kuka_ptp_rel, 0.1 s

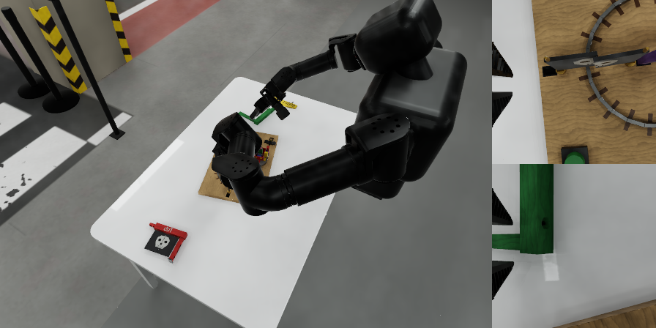R joints -60 -38 84 -58 74 -24 32, 594 -289 35, 45 -7 -89, 17 99 0, 33. L joints -76 44 -98 -104 22 68 -46, 436 194 129, 0 -2 -100, -99 -16 0, 13. Camera 49 745 1082, 31 -55 -78, -87 -50 0

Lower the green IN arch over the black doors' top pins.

R: PTP_REL {A1 -0.02, A2 0.67, A3 0.17, A4 1.29, A5 0.21, A6 -0.02, A7 -0.69}
R: GRIP(31.8)
L: GRIP(12.3)
